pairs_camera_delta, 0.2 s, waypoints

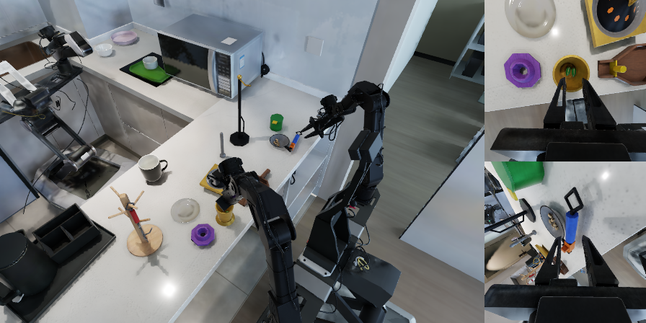R 299 -133 1415, -73 41 55, 63 71 31, 30. L -61 142 1061, -31 33 89, 70 -55 45, 25. Camera 996, 1 -69 -73

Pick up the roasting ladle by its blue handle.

R: position x=-1 y=+1 z=+1 rotation rx=+0.1 ry=+0.2 rz=-0.2 grip=+1 | L: position x=+0 y=+0 z=+0 rotation rx=+0.1 ry=+0.0 rz=+0.0 grip=+1
